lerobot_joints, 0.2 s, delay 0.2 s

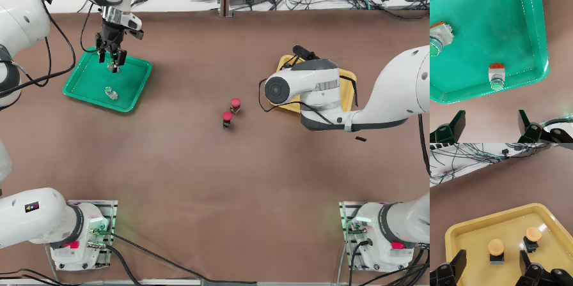R joints 63 13 -23 -129 -64 129 130, 510 -287 168, 57 -49 -66, -65 -76 0, 68. L joints 19 62 -59 -67 54 63 5, 574 457 155, -49 41 -77, -64 -77 0, 68. Camera -12 32 936, 33 2 -95, 0 -100 -2
{"right_j1.pos": 63.2, "right_j2.pos": 12.6, "right_j3.pos": -23.1, "right_j4.pos": -129.5, "right_j5.pos": -63.5, "right_j6.pos": 128.8, "right_j7.pos": 130.1, "right_grip.pos": 80, "left_j1.pos": 19.3, "left_j2.pos": 61.5, "left_j3.pos": -59.5, "left_j4.pos": -66.9, "left_j5.pos": 53.7, "left_j6.pos": 63.2, "left_j7.pos": 4.5, "left_grip.pos": 80}

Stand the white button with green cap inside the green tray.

{"right_j1.pos": 63.2, "right_j2.pos": 12.6, "right_j3.pos": -23.1, "right_j4.pos": -129.5, "right_j5.pos": -63.5, "right_j6.pos": 128.8, "right_j7.pos": 130.1, "right_grip.pos": 80, "left_j1.pos": 19.4, "left_j2.pos": 60.3, "left_j3.pos": -59.0, "left_j4.pos": -67.5, "left_j5.pos": 52.9, "left_j6.pos": 62.8, "left_j7.pos": 4.9, "left_grip.pos": 80}
